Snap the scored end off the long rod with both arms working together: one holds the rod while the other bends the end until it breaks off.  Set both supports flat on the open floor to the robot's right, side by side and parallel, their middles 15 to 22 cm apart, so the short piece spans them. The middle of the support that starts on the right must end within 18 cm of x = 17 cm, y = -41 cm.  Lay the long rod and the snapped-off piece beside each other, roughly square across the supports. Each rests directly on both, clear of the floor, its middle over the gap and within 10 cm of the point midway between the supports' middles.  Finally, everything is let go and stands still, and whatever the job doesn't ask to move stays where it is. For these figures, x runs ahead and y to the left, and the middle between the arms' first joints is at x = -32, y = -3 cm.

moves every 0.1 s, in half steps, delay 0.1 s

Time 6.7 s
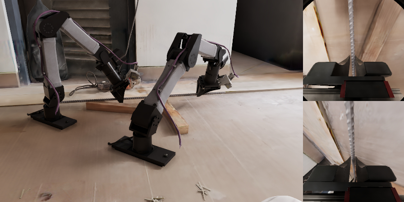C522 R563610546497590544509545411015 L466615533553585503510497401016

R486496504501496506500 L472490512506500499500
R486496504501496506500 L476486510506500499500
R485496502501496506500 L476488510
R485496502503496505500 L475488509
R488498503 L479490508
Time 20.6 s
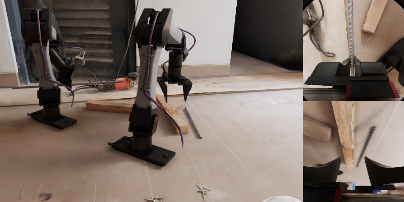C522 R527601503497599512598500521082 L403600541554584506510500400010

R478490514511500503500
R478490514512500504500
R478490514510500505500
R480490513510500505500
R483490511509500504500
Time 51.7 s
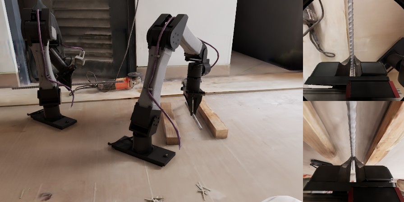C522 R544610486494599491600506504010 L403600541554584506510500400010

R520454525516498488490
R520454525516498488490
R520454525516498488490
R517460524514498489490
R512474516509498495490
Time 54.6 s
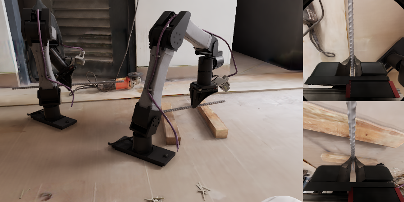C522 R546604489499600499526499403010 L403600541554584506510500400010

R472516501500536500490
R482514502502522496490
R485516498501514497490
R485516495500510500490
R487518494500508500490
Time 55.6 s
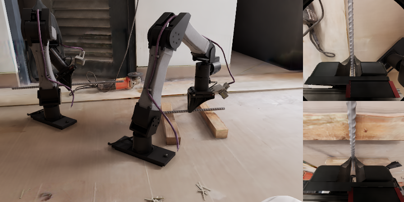C522 R544609490499600499507499400010 L403600541554584506510500400010

R486510492
R486510492
R490506495
R496500498
hold
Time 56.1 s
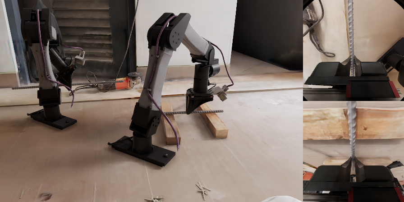C522 R542610490497600499506499400010 L403600541554584506510500400010

hold
hold
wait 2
R502500499499498498527 L523502495
R502500499499498498527 L545502489
R502500499499498498520 L569502478
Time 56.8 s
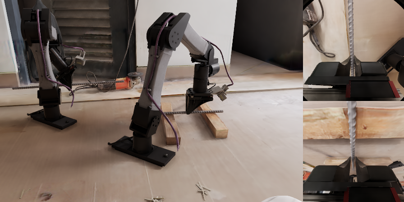C522 R542610490498600499505499400025 L405600541554584506509501400010

L578502470494494499491
R502482499 L582502468493492500491
R500460500 L578504466490488499491
R503432501 L576504467491488501491
R514410508506500494500 L573506466491486501491
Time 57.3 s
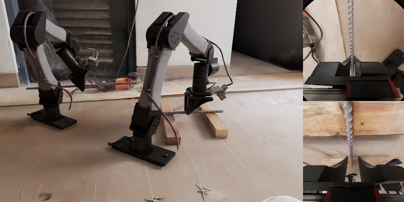C522 R540608488496600496506497400036 L422600537555584505503503400010

R519414493509500488500 L573506469490486504491
R520426471507500484500 L570506468490484504491
R518444446504500483500 L569506471491484505491
R519460427501498483500 L568508472493484504491
R512474413498498485500 L567510475494484506491
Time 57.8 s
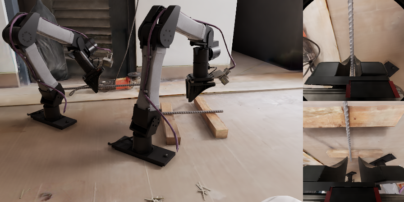C522 R542592484505600502505501400036 L440600532556583503502502400010

R507482409494496487500 L568512477495484508491
R509484412494496487500 L567512479495484508491
R509484412494494487500 L571504486499484506491
R510484414496494486500 L577496495500486504491
R510482414496494486500 L584488499504486500491
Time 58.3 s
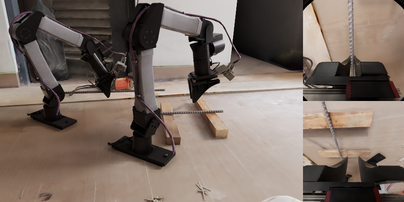C522 R543587467516599502503501400036 L454603524552585499503497400010

R509484424496494486500 L590484501506488499491
R507488432495492489500 L589484496506488499491
R505498455495492496500 L591486498506488499491
R504504476496492500500 L592486500508488497491
R503510489495494503500 L593484499508490497491
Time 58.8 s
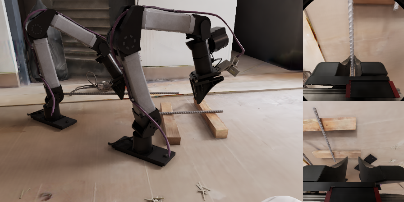C522 R544582454526597502504501400036 L471604520551586499503497400010

R500510493496496505500 L595484498509490495491
R501510494496498505500 L595484498509490495491
R501508494 L595484498509490495491
R501508494 L597484497509490495491
R502508496 L596484495509492495491
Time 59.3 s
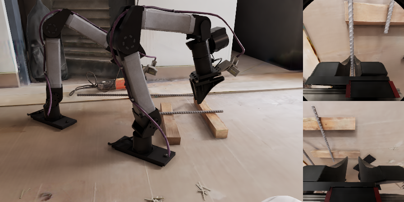C522 R544582453526597502506500400036 L488605516550587499503497400010

R501508497 L597484494509492495491
R499504498 L596484492509492495491
L594486491507492496491
L594486491507492496491
L595486493507492496491
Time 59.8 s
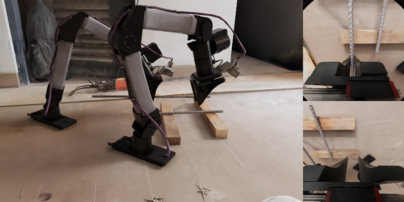C522 R544583453524597501506499400036 L505605512550587499503497400010

L595486490509492495491
L595486490509492495491
L594486489509492495491
L596484488509494495491
L592484490507494493491
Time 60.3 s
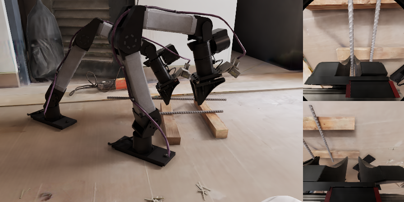C522 R545583453524597501506499400036 L522606507548588498502496400010

L569484497509494492491
L557496500507492493491
L548504501509492495491
L549510500509492495491
L535514500509494495491
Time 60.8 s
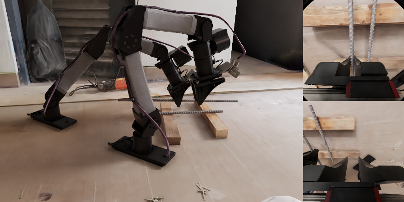C522 R544583453524597501506499400036 L534608505549587498503497400010

L524512501509494495491
L520506506507494493491
L514504508509494495491
L509512506508494497491
L504518507506494499491
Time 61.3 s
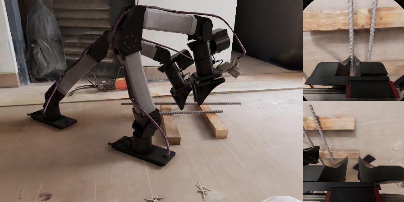C522 R544583453524597501506499400036 L537611504551586499503497400010

L503524505507494500491
L500528504507494500491
L501522506507494500491
L501516506507494500491
L501510506507494500491
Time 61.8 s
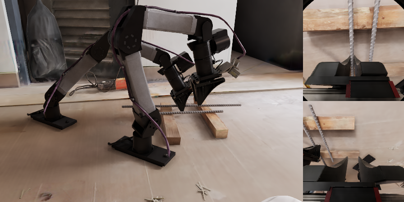C522 R544583453524597501506499400036 L537613504551586499503497400010

L501508506507494500491
L501508506507494500491
L501508506507494500491
L500508504506496501491
L501506502
hold
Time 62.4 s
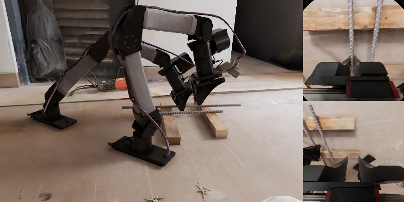C522 R544583453524597501506499400036 L537614505551586502504499400010

hold
hold
hold
hold
L501498502500500500528
L501498502500500500528
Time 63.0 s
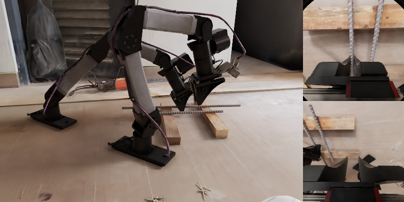C522 R544583453524597501506499400036 L537615505551586502505500400012

L501498502500500500521
hold
hold
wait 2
L491484501
L486464500
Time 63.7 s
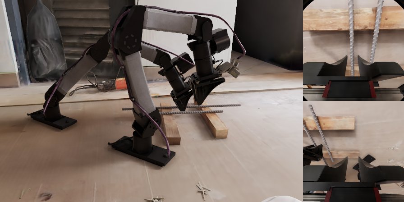C522 R544583453524597501506499400036 L537614505551586503505500400036

L481440500500500496500
L481412500501500490500
L471392499501500483500
L462386500500500481500
L462404500501500483500
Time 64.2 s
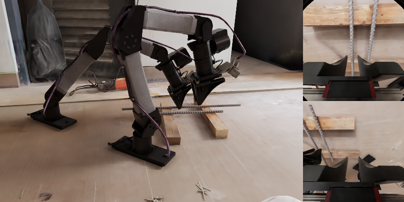C522 R544583453524597501506499400036 L533606505551586503505500400036

L464422499500500486500
L471452499499500491500
L481470500
L487480498
L488482500
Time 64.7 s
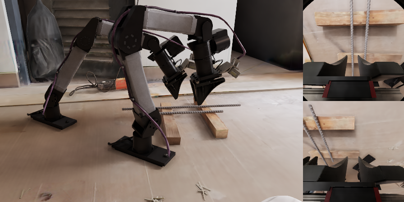C522 R544583453524597501506499400036 L529597504556583503505500400036

L488482500
L490482499
L493480500
L496484500
L498492501
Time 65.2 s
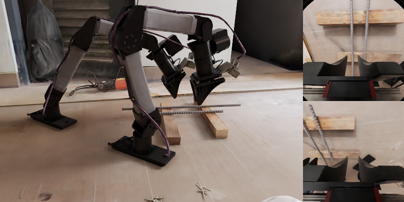C522 R544583453524597501506499400036 L528595504557582503505501400036

hold
L498504501
L498504501
L498504501
hold
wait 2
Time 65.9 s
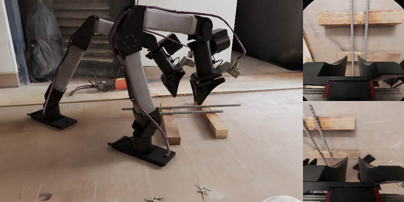C522 R544583453524597501506499400036 L528594504557582503505501400036

hold
hold
hold
hold
hold
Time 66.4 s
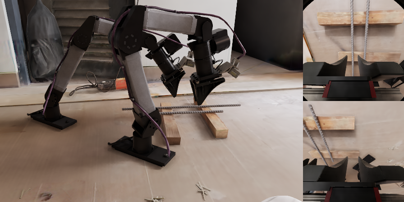C522 R544583453524597501506499400036 L528594504557582503505501400036

hold
hold
hold
hold
hold
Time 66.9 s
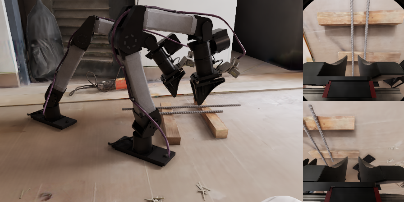C522 R544583453524597501506499400036 L528594504557582503505500400036

done
